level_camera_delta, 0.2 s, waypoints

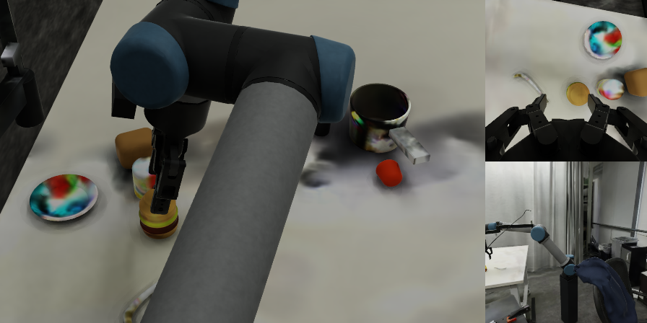R -105 653 676, -24 97 -8, -13 5 99, 68. Camera 1561, 0 67 74, 100 0 0

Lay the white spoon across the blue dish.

R503502481496472504499
